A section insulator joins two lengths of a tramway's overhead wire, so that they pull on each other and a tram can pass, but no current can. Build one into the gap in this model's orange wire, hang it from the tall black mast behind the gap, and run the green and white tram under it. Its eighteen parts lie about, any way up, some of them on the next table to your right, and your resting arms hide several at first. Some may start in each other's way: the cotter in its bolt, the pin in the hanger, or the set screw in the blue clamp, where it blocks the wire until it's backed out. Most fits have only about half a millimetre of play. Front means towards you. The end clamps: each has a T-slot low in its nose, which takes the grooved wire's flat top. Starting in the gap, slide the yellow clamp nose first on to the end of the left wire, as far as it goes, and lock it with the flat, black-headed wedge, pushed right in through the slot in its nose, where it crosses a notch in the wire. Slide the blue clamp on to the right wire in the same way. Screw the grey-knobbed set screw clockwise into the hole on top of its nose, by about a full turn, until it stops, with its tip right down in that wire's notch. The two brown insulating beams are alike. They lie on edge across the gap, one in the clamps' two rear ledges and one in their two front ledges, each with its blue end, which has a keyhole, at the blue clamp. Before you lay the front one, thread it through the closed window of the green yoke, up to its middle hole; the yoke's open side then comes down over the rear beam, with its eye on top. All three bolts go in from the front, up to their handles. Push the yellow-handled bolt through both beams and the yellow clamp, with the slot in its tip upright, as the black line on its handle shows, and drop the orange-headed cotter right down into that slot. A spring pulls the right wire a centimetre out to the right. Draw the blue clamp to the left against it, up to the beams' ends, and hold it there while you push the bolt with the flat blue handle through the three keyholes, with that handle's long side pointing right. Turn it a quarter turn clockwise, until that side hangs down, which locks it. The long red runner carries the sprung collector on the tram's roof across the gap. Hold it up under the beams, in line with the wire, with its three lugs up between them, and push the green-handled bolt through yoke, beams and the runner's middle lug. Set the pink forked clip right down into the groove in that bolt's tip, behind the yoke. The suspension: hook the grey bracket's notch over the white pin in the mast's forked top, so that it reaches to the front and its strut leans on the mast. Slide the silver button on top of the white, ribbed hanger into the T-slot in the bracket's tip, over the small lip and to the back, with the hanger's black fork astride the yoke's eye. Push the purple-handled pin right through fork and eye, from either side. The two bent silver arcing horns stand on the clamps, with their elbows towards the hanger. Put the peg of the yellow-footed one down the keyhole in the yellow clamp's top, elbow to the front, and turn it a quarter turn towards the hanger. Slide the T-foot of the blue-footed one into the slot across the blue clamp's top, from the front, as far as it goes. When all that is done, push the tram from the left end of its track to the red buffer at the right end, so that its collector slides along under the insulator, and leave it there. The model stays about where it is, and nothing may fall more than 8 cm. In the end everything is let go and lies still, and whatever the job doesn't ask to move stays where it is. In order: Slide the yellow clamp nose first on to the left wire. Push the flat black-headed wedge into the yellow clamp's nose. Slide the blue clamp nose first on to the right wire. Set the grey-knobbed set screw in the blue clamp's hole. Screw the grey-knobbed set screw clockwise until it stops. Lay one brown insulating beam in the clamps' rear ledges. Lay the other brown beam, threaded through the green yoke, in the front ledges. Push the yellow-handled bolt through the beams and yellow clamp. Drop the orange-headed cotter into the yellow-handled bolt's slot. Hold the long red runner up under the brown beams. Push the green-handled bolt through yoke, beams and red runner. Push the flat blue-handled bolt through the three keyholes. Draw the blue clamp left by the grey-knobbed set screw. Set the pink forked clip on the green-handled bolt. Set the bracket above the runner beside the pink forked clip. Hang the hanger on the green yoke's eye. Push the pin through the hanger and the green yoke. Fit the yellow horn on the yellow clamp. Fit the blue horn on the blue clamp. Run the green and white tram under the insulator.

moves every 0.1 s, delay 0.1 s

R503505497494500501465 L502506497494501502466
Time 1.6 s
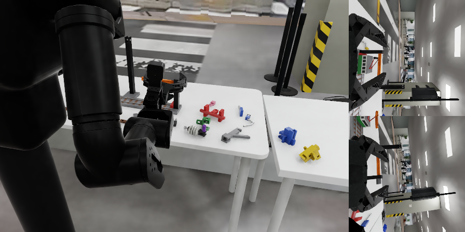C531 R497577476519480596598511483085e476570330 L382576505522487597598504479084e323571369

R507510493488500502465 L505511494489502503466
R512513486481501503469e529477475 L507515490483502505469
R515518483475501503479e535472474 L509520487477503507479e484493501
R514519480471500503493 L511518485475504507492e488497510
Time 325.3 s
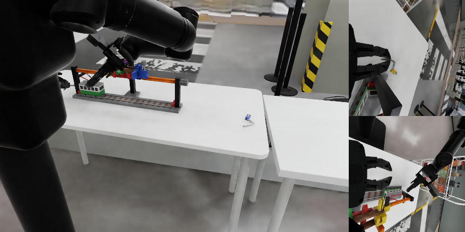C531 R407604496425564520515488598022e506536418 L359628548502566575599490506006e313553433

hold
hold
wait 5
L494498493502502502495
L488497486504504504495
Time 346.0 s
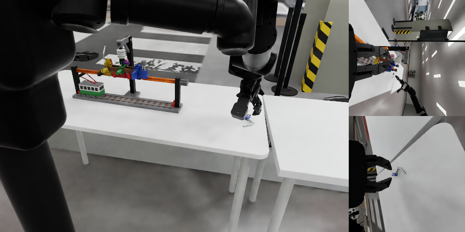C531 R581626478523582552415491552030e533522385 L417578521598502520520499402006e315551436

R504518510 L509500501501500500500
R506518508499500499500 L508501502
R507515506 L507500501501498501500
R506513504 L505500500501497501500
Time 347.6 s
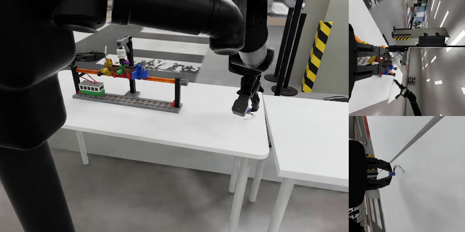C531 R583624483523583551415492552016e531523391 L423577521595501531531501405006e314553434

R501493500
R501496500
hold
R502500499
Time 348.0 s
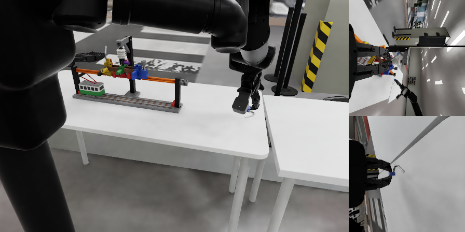C531 R583623483523583551415492552016e532522390 L423578520595502531531501405006e313553434

R502500499
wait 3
R494498498501503502490 L502500500501496500500
R487495497502506505490 L504500500501493500500
R475492498504509510490 L507500497500493500500
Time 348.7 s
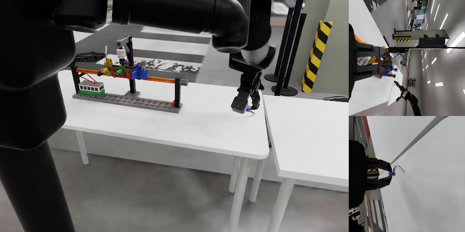C531 R581622482523583551418489556016e533521386 L424578521593502537537501407006e313553433

R468489499505512513490 L508500499500492500500
R462487499506514515490 L509500499500492499500
R458486500506515516490 L509500499500492499500
R456487500506515517490 L509500500500493500500
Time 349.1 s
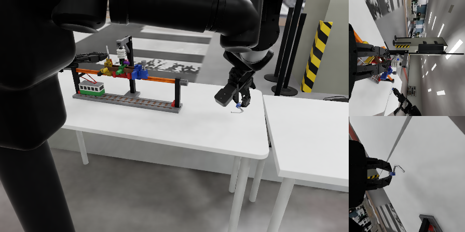C531 R568616482517583554436468570016e536518377 L427578522587501548548501413006e313555431

R456488501507515517490 L508499501500493500500
R457488501507516517490 L507499503500492500500
R456489500506516517490 L508500502500492499500
R456488501506515517490 L507500503501492499500
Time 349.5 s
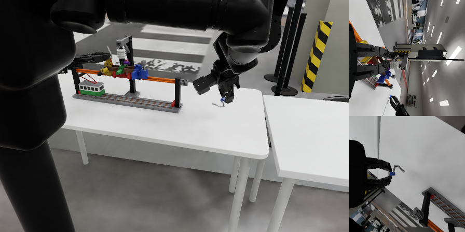C531 R551611483511580559466447578016e537516370 L429578524581501559559502419006e314557429

R456489502506515517490 L506500503500492500500
R457488503506516517490 L504500504500492500500
R456488504506516517490 L504498503501493499500
R457488505507515516490 L498500496500495500500
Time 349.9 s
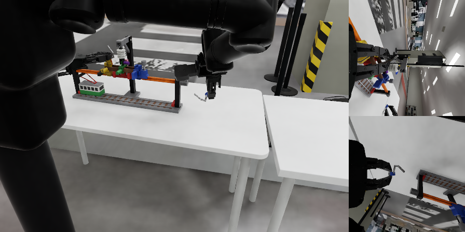C531 R535606484507577564501436577016e537515367 L430578526573501568568502427006e316558428

R457489506507515516490 L493500491
R457489506506516517490 L489500488
R456488508506516517490 L488499488
R457488509507515517490 L493498493
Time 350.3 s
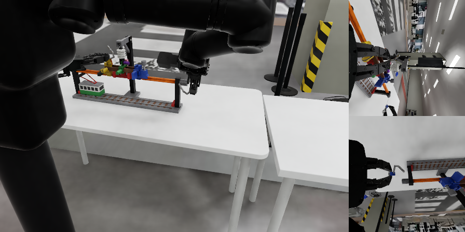C531 R519601487506572570535433566016e537517370 L426578521572502569569502428006e313558426

R458489509507515517490 L498498498
R460489510506516516490 L500497501
R459488511506516516490 L499498501
R459488512507515517490 L499498501
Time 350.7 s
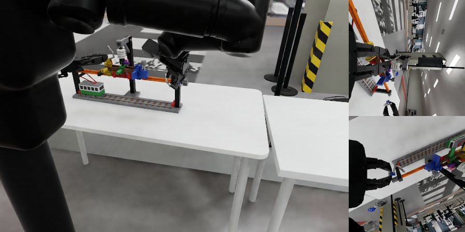C531 R502597491506566575565440547016e535522376 L426578520572502569569502428006e312558425

R462490513507516517490 L499498501
R462491513506516517490 L499498501
R462491514506516517490
R463491514506517517490
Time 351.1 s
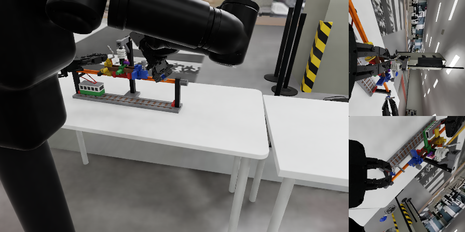C531 R487592496510560579587456523016e530531384 L426578521572501569569502428006e312558425

R463493514506517517490
R463494515506516517490
R463495514506516517490
R464495514506516516490
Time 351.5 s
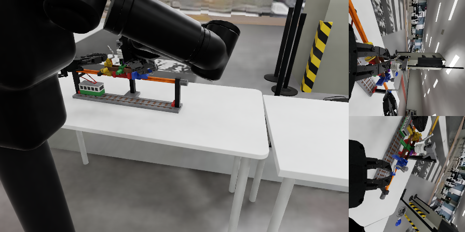C531 R472588503516555582597478496016e521542392 L426578521572501569569502428006e312558425

R465497514505515516490
R471499512504512514490
R477499511503510511490
R485499508502508508490
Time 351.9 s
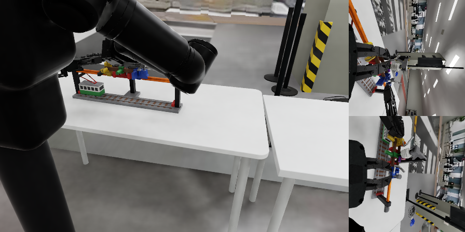C531 R460586508521553582597498477016e511552398 L426578521572501569569502428006e312558425

R488500506501505506490
R495501503500503502490
hold
hold
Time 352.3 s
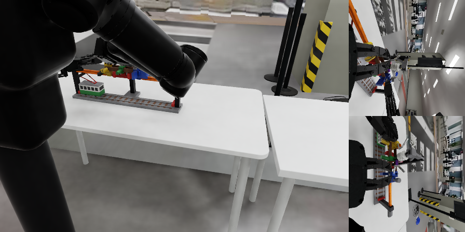C531 R457586510522553582596503472016e506555400 L426578521572501569569502428006e312558425

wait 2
R500500500500501500490
R499500501500502500490
R499501502500503500490
R499501502
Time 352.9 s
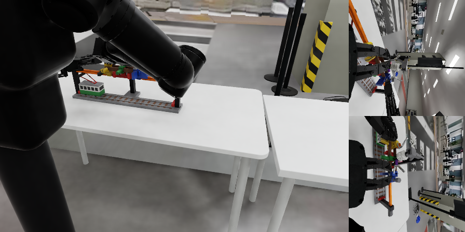C531 R457586510524553581595503470016e505556401 L426578521572501569569502428006e312558425

R500500502500502501490
R500499503500503501490
R500499504
R500499504
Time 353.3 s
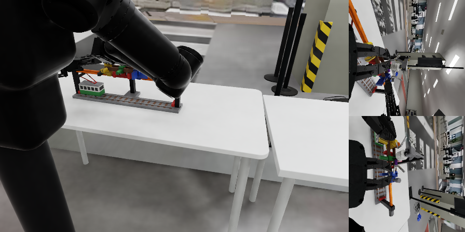C531 R457587511526553581595503468016e503556402 L426578521572501569569502428006e312558425

R502499504
R501499505
R501499505
R501499505
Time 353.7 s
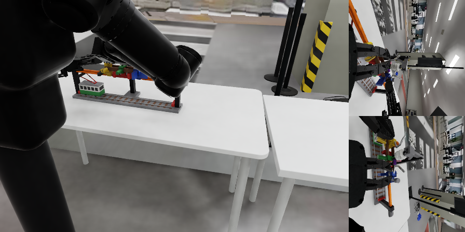C531 R458587513526553581594503467016e502556402 L426578521572501569569502428006e312558425

R500500505e494503501
R500499505e494504501
R499499503
hold
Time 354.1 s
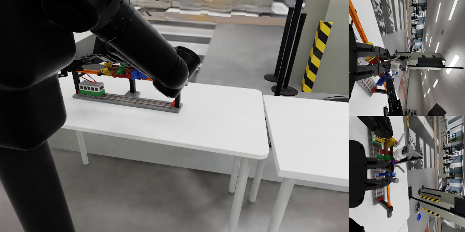C531 R458587514527553580594503467016e502557403 L426578521572501569569502428006e312558425

hold
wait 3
R499499501499498500490
hold
R500499501500498500490
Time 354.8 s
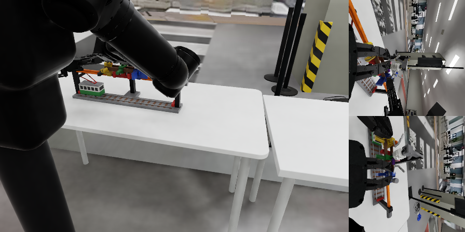C531 R458587514526554580595503468016e502556403 L426578521572501569569502428006e312558425

R500499501500497500490
hold
R500499501499498499490
R500499501499497499490
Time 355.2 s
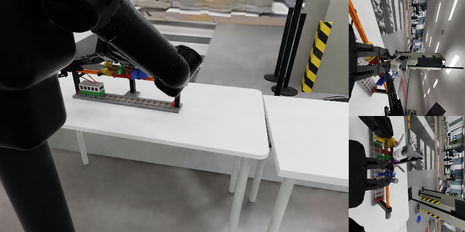C531 R458587515524554581595502470016e503556403 L426578521572501569569502428006e312558425

R501499503
R501499504
R501499505
R501499506
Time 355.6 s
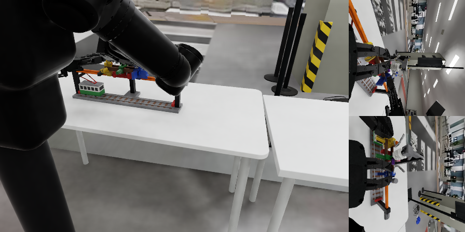C531 R459587515523554581596502472016e503555403 L426578521572501569569502428006e312558425

R501499505
R501499503
R501499502
R501499502
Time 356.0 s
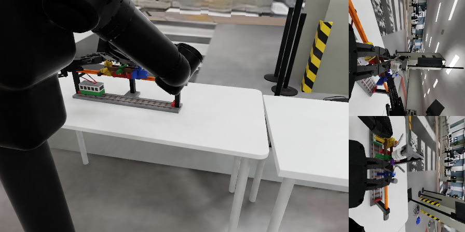C531 R459587516523554581596502472016e503555404 L426578521572501569569502428006e312558425

R501499502
R501499502
R501499502
R501499502
R501499502
R501499502
R501499502
R501499502
hold
R501499502
R500499502500501500490
R500499502499502500490
hold
R500499501499501499490
hold
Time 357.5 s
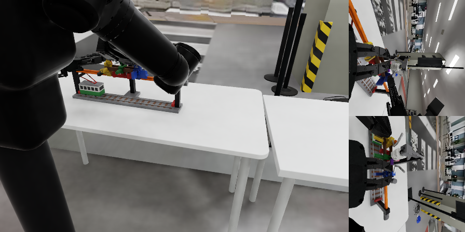C531 R459587517524555580595501470016e502555405 L426578521572501569569502428006e312558425

R499499502499502500490
R499499502
hold
hold
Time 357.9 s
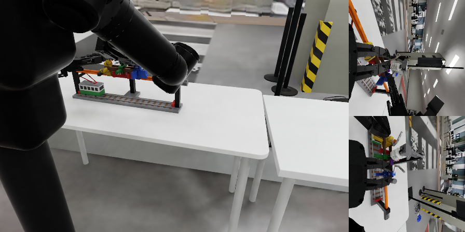C531 R459587517525556579595501469016e501555406 L426578521572501569569502428006e312558425

hold
hold
hold
hold
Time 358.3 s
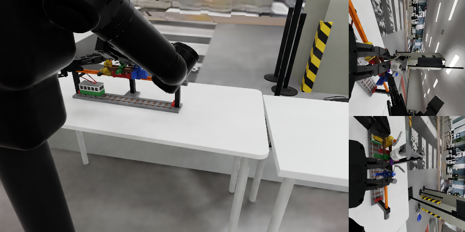C531 R459587517526556579595501469016e501555406 L426578521572501569569502428006e311558425

R500499501500500499514 L493504496495498496495
R500500501500500499510 L485507492491498492495
R500500500500500500507 L473515489484497488500
R501503498 L464519489479496484500
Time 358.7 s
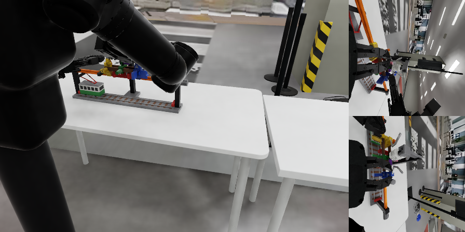C531 R458586518526555579595500469024e500555406 L419581518570503572571484431000e308557421

R498498492 L459524490476496482500
R496493485 L457528492473496480500
R497491480 L456530498472495479500
R501493477500499499500 L456531502473495479500
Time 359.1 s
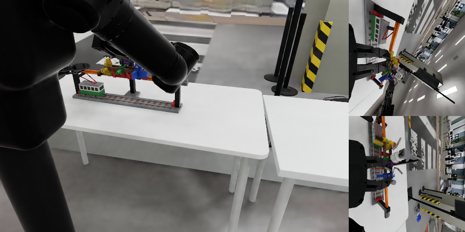C531 R456582513525555580595501469024e503554403 L402592516567511573562438452000e300555414

R516500477504495499505 L457534508473495480500
R529506478506491499505 L456537514472495481500
R542513475507487499500 L459536519474495481500
R545513474508483500500 L461535524476495482500
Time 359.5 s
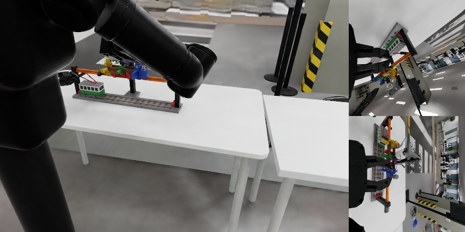C531 R464581506512546588599505484028e516549389 L385607520568521571540409488000e298552413

R550517471506481499500 L468530525480496485500
R550517472506480500500 L472526524483496487500
R551517473505480499500 L480519520488497491500
R553520473503481497500 L487515515492498495500
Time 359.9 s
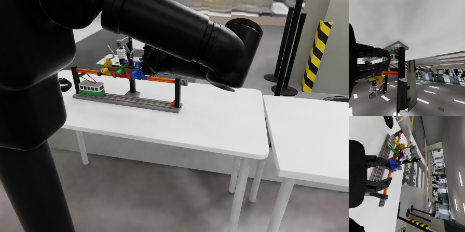C531 R481584496482535592598507517029e532532368 L374618528569525568521403515000e302554418

R549518476502484496500 L494507508496499497500
R545518479501487495500 L498502503
R534515484500492495500
R527513489499496496500 L502500500
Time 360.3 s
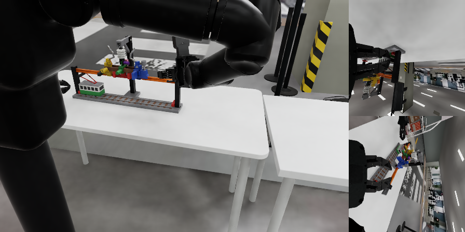C531 R496588488464533587593501538029e536522360 L373619530569526568519403518000e304554421

R513508493 L502500500
R509507497
R504505498
R504505498
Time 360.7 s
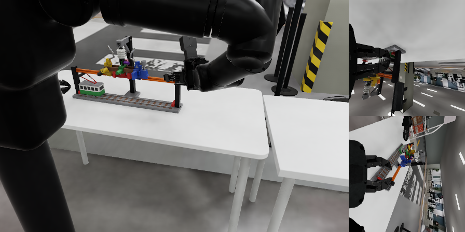C531 R499589487462533587592500540029e536520360 L373619530569526568519403518000e304554421

R504505498
R504505498
R503504498
R502503499
R502502500
hold
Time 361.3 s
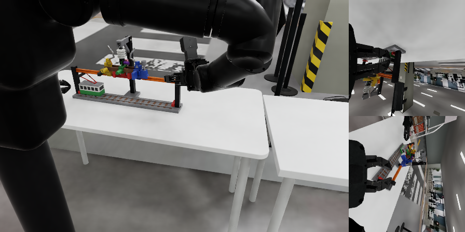C531 R500590486463534586592500540029e536520360 L373619530569526568518403518000e304554421

hold
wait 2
L505501505
L510503509
L514503512
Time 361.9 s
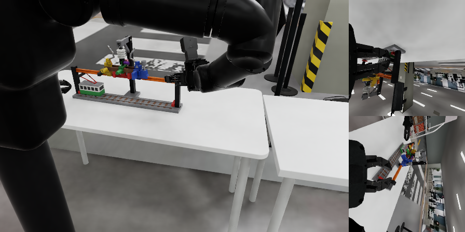C531 R500590487463534586592500539029e536520360 L375620532569526568518403518000e306555423

L513504513
L512503510
L511502507
L513502501
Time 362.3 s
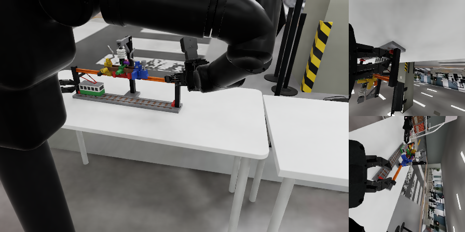C531 R500590487463534586592500539029e536520360 L381621536569526568518403518000e311557426

L514501498
L525500492
L533500489
L538499487
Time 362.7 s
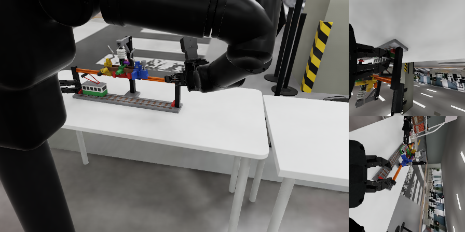C531 R500590487463534586592500539029e536520360 L389621534568526568519404518000e314559425

L538499488
L526499491
L526499491
L530501490
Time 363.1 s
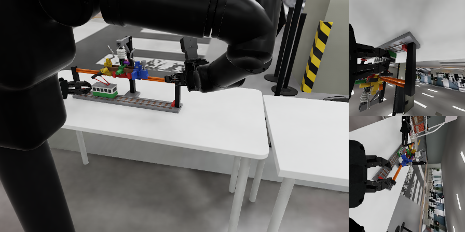C531 R500590487463534586592500539029e536520360 L400621532568526569519404518000e317563423

L527500490
L527500489
L529501491
L526500490
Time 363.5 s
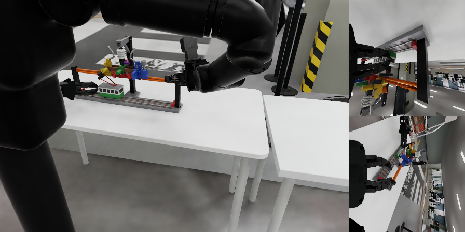C531 R500590487463534586592500539029e536520360 L411621528568526569519403518000e321565422

L527500489
L529501490
L526500489
L527500489
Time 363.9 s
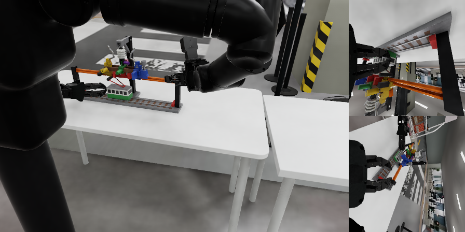C531 R500590487463534586592500539029e536520360 L422621525569526568518403518000e327568421

L529501491
L526500490
L526499491
L529500492
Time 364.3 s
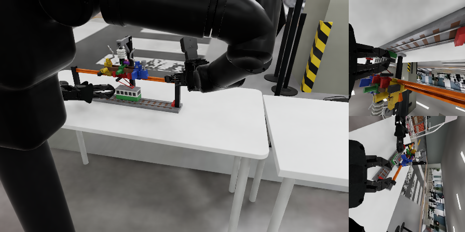C531 R500590487463534586592500539029e536520360 L431622522568526568519404518000e332570420

L526499491
L525499491
L528500493
L525499492
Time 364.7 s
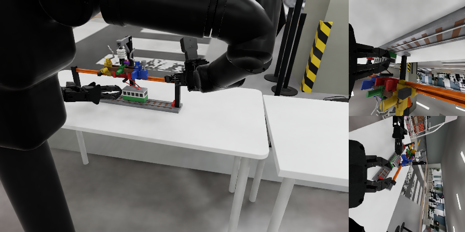C531 R500590487463534586592500539029e536520360 L442622519568526568519403518000e339572419

L525499492
L528501493
L525500492
L525499491
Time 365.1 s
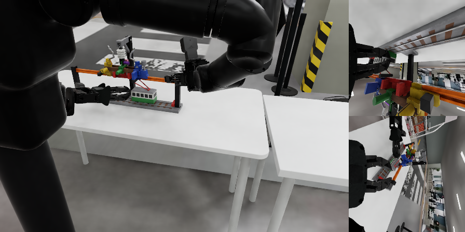C531 R500590487463534586592500539029e536520360 L453621515569526567518403518000e347573419

L525501494
L524499492e513497507
L520499493e509496509
L517500495
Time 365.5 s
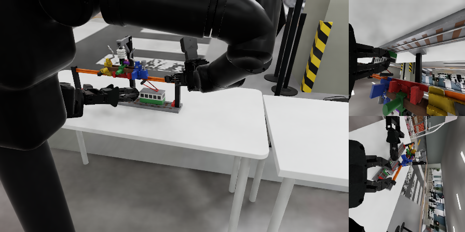C531 R500590487463534586592500539029e536520360 L461622514568526568518403519000e353573420

L517500494
L514500495
L510500497
L507499498
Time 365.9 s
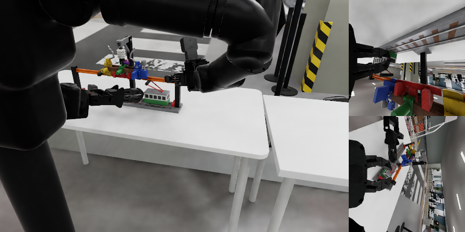C531 R500590487463534586592500539029e536520360 L466622512569526568518403519000e356572422

L506499498e500496508
L507499498e501496509
L508499497
L508499497
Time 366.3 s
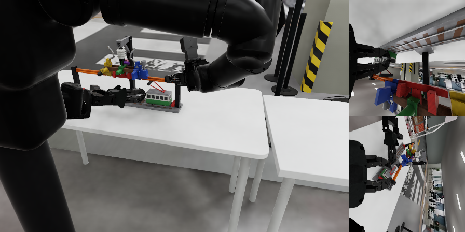C531 R500590487463534586592500539029e536520360 L468622511569526568519403518000e358571423

L508499497
L506499497
L503499498
L502499499e498497505
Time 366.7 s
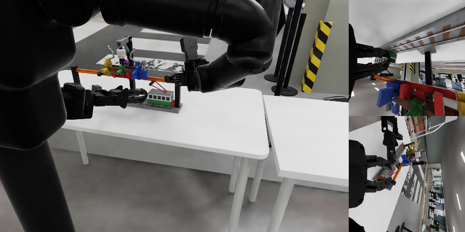C531 R500590487463534586592500539029e536520360 L470622511569526568518403519000e359571424

L502499499e498497505
L502499499
L502499499
L502499499
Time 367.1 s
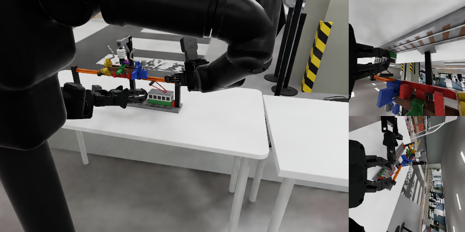C531 R500590487463534586592500539029e536520360 L470622511568526568519404518000e359570424

L502499499
L501499499
hold
hold
